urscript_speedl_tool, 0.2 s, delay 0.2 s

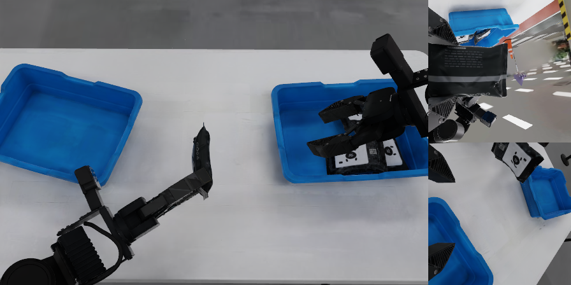R 187 671 372, -71 69 11, 40 27 88, 83. L -16 671 282, 84 -8 53, 7 -96 -25, 70. Camera 845, 0 89 46, 100 0 0

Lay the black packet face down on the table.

speedl(in_tool([-0.102, 0.098, -0.028, -0.06, -0.40, -0.61]), a=5) # right
rq_move(53) # right
speedl(in_tool([-0.001, -0.047, -0.009, 0.50, -0.13, 0.20]), a=5) # left
rq_move(184) # left
